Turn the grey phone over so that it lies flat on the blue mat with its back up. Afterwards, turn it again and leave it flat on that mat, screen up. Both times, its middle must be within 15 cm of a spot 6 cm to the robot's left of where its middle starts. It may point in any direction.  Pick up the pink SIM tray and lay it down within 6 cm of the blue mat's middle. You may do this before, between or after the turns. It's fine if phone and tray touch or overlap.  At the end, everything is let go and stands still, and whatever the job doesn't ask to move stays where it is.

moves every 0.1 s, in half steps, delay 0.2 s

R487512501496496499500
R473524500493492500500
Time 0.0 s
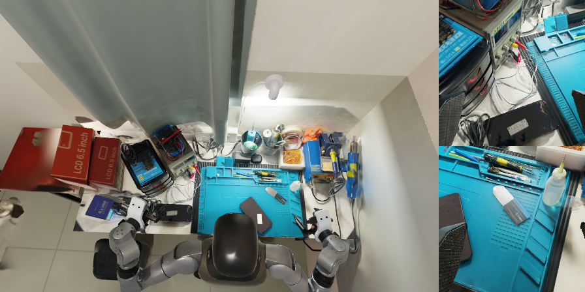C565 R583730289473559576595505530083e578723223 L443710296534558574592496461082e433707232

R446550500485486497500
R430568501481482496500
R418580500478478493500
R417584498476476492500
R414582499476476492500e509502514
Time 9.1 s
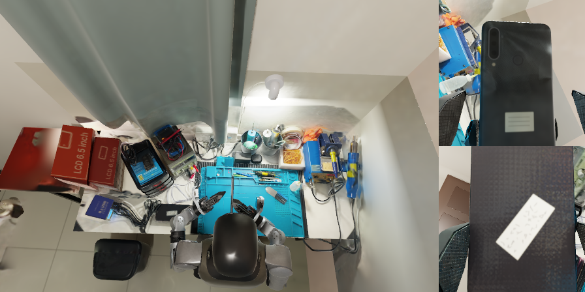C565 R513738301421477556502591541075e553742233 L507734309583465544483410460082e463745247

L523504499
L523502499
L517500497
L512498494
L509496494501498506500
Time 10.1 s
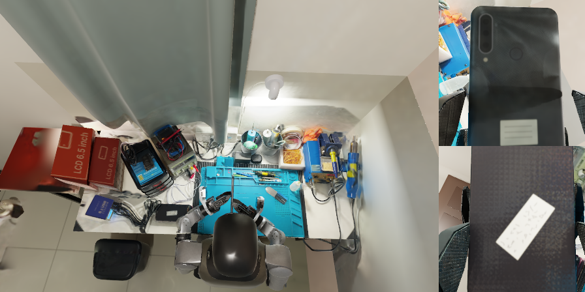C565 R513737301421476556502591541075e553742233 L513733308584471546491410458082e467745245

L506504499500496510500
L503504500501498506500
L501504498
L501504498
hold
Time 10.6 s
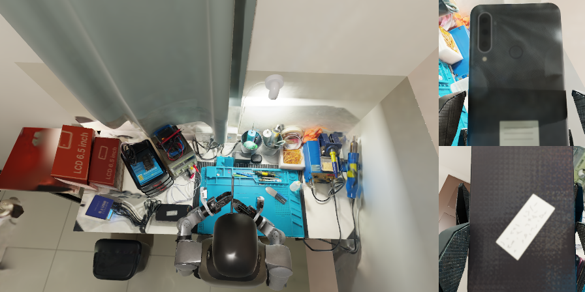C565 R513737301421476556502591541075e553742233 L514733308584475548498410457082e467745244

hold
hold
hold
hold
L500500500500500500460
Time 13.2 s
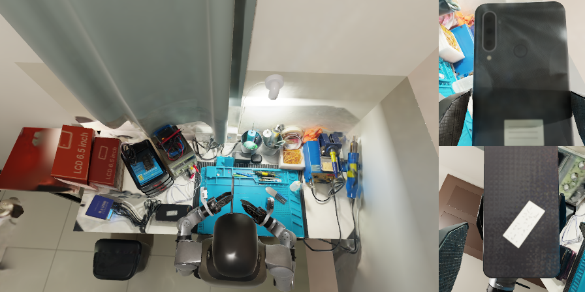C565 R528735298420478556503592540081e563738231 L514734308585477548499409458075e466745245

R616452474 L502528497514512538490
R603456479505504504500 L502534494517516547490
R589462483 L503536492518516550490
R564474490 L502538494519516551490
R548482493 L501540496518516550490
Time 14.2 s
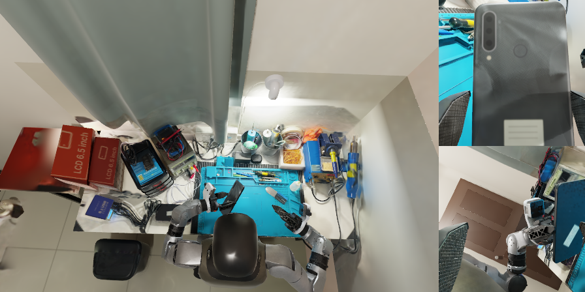C565 R554725291421475555500591541081e578727229 L515747306593525528538435435075e455741256

R510496503 L494540501521512553490
R509498502 L492542501520512554490
R504498501 L490540503520512554490
L489540505521512553490
L486542505519510551490
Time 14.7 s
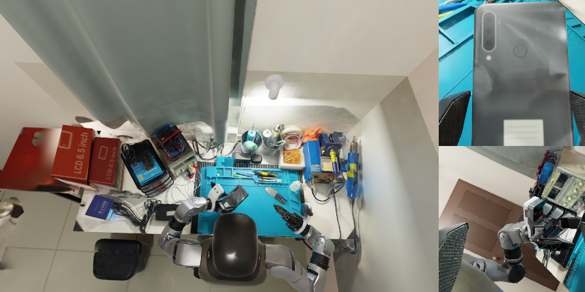C565 R555725292421475556501591542081e578727229 L515755305580556522548462421075e452738265

L486542505519510549490
L488540509518508546490
L490546507516506539490
L490550510515504533490e499486522
L488550513510500520490e486484512
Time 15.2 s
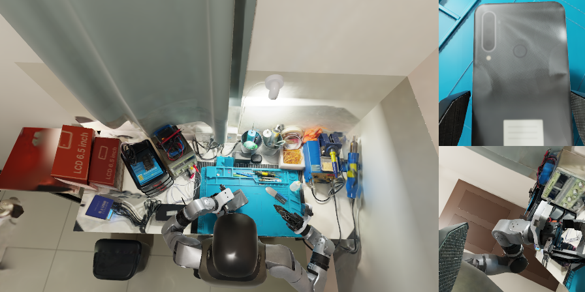C565 R555725292421475556501591542081e578727229 L514764303558579522545491411075e455736273

L492544514507498508490
L501530513504496501490
L497520518506494502490
L497508518504494501490
L492504514504494501490
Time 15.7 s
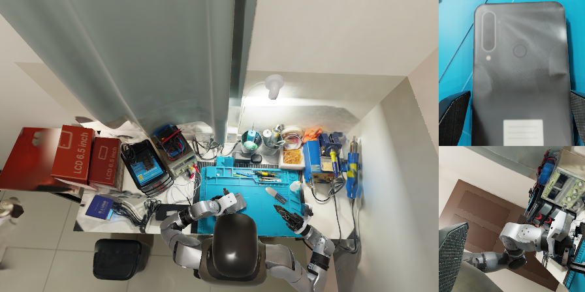C565 R555725292421475556501591542081e578727229 L514773303552583523544498410075e454735274

L491504513503494502490
L489504512503494502490
L489504512502496504490
L489502512502496504490
L489504512502496504490
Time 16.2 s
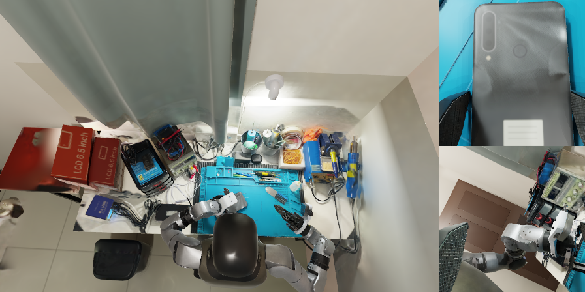C565 R555725292421475556501591542081e578727229 L514773304552582524544498410075e454735274

L490502510502496504490
L491502508
L492502504
L497502500
hold
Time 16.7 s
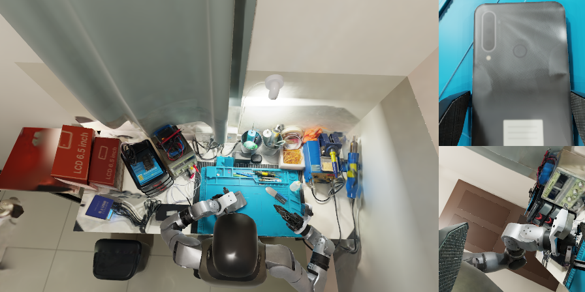C565 R555725292421475556501591542081e578727229 L514773305552582525545499411075e454735274

hold
hold
hold
L498500499500500500514
L498500499500500500508
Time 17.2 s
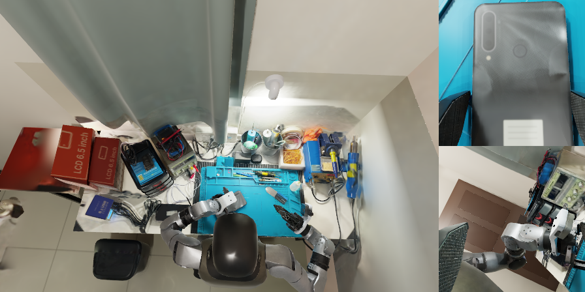C565 R555725292421475556501591542081e578727229 L513774305551582526546499411075e454735274

L500500500500500500507
L506496502
L506496502
L506496502
L504474501
L504452501
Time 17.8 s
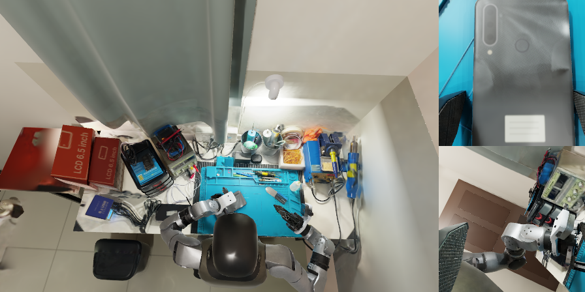C565 R555725292421475556501591542081e578727229 L512774305550583525546500411082e455735275

L506446519498486499490
L504454538497470500490
L496474559494454505481
L494488565489450505485
L502496568489446502478
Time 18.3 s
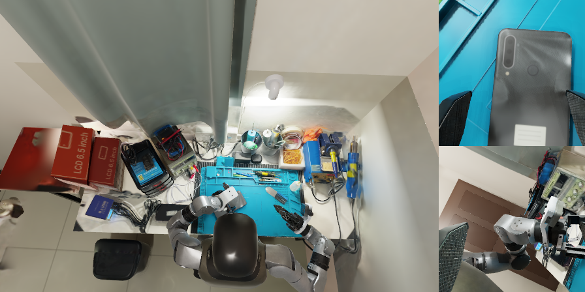C565 R555725292421475556501591542081e578727229 L513766311546583533557501418070e461736277

L501498570490444503485
L500500574492444504481e541482532
L500500577492444504487e530470537
L500506582492444504486
L508514580492444501492
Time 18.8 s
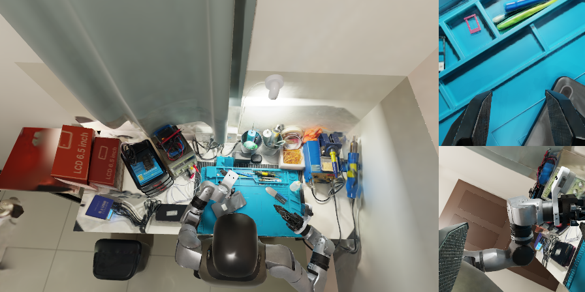C565 R555725292421475556501591542081e578727229 L513765329524586545588500452034e473734284

L502518578495450504494
L498520570496454505500
L499514552498470503500
L498510536499480502500
L503500520502492501500
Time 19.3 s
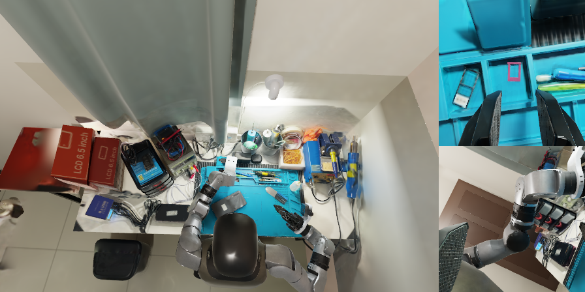C565 R555725292421475556501591542081e578727229 L514769344506589545599500486025e481727291

L507494510
L510490507
L511488505
L511486505
L509490504
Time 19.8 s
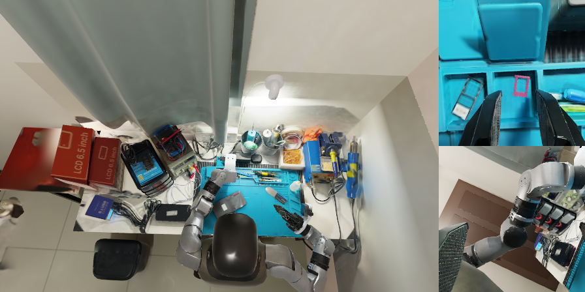C565 R555725292421475556501591542081e578727229 L513770346503589545600501491025e483724293

L508492503
L504496501
hold
hold
hold
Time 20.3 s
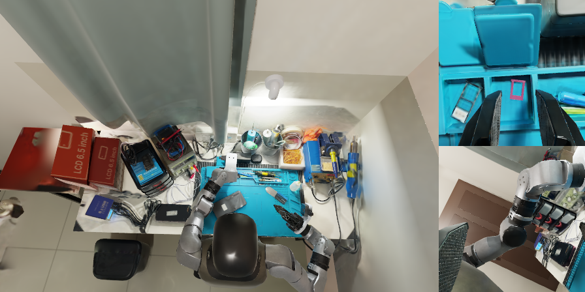C565 R555725292421475556501591542081e578727229 L514769346504589546600501490025e483724293

hold
L497504498500508500493
L494508498498516499493
L492512497500520500493
L491518496499516502500
L494512498499510502500
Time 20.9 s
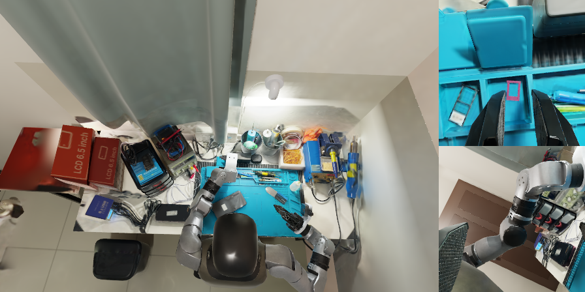C565 R555725292421475556501591542081e578727229 L514769346508589546599500483017e482724293

L492514497
L491516498
L490512500
L489512502
L492508501
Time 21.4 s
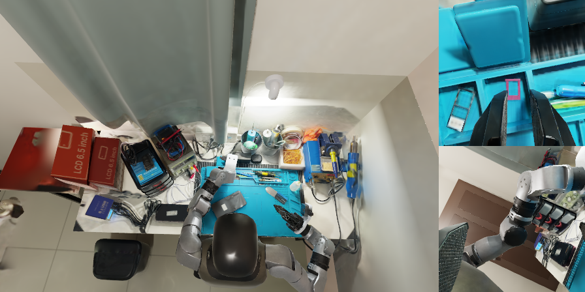C565 R555725292421475556501591542081e578727229 L514771346510589545597500478015e481724293

L490508500
L492504501
L490504500
L493506500
L493504500
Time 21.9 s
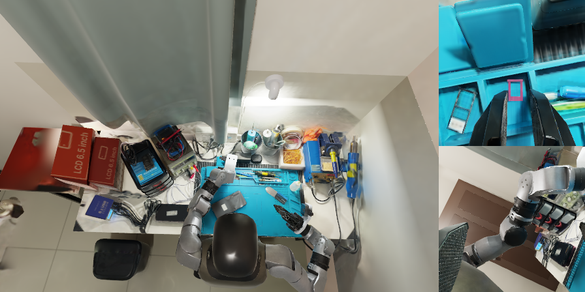C565 R555725292421475556501591542081e578727229 L514772346511589545597500478015e481724293

L494504498
L500500500
hold
hold
hold
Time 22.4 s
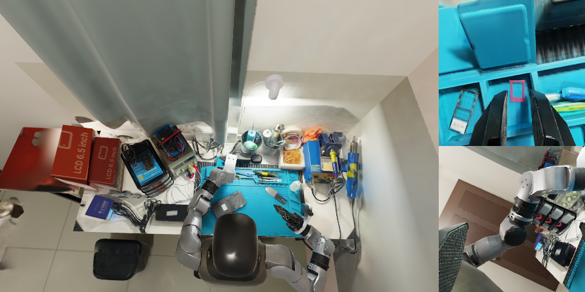C565 R555725292421475556501591542081e578727229 L513772346510589545598500479015e481724293

L504498501
L506498499
L505498496502502497492
L505496496502502497492
L505500496
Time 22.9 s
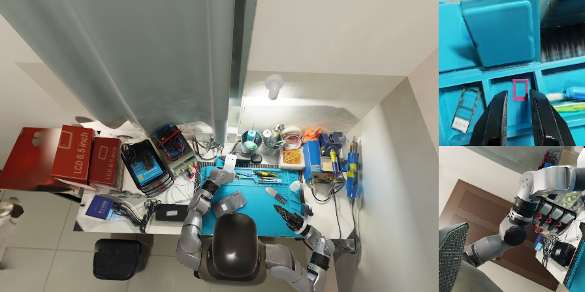C565 R555725292421475556501591542081e578727229 L513772346510589545598500479011e481724293

L500504500
L500508500
L498510499
L497510500
L500510500
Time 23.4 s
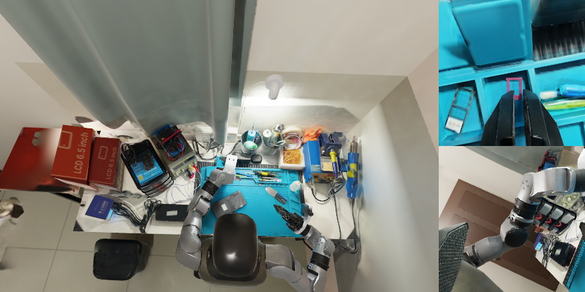C565 R555725292421475556501591542081e578727229 L514772345511588545597499478005e481724293

L498510499
L500510500
L500508500
L498508499
L500500500
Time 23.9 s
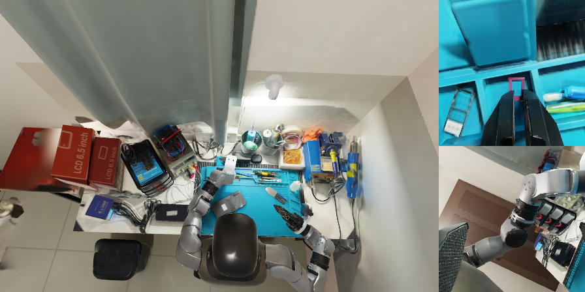C565 R555725292421475556501591542081e578727229 L514774346511588546598499478005e481725293

L500500500500500500500
hold
hold
hold
hold
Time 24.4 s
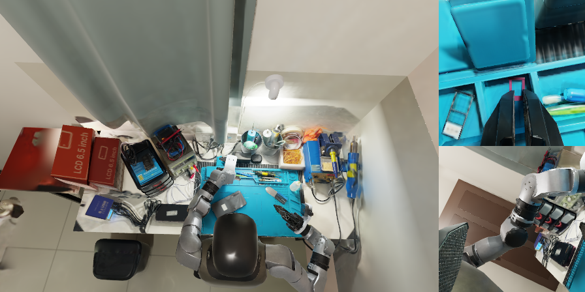C565 R555725292421475556501591542081e578727229 L514774346511588546598499478005e481725293

L500504500
L500506500
L495506496500494500500
L492504494500490500500
L488504493498486499500
L487504491497486500500
L492504491497490500500
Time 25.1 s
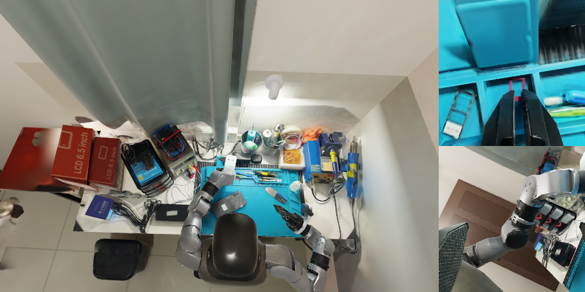C565 R555725292421475556501591542081e578727229 L513774346510587548598499481004e481725292

L495504494
L498500496
L501494496
L502492497497500500511
L504490501498500499511
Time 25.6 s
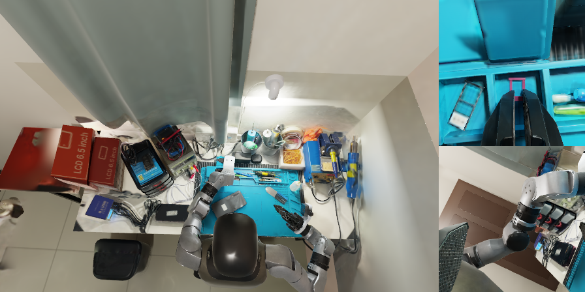C565 R555725292421475556501591542081e578727229 L512774345507588548599500487004e480727291

L503494502498500499506
L503494502
L504496501
L504496501
L506494502
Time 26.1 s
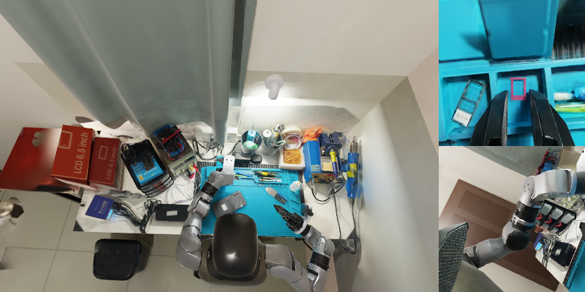C565 R555725292421475556501591542081e578727229 L511773345506588547599500487015e481726292

L506494502
L503496502
L503498500
hold
L500502500
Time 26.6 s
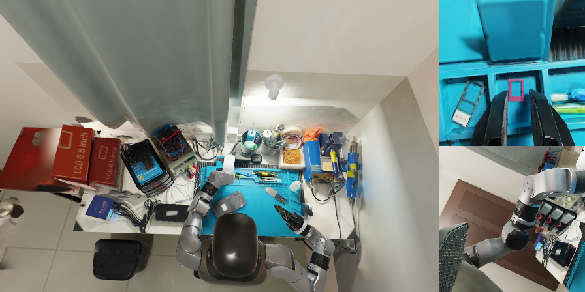C565 R555725292421475556501591542081e578727229 L512773346507588547599499487015e481726292

L497504500499502502500
L497506500
L496508499
L494508501
L496508502
L496510502
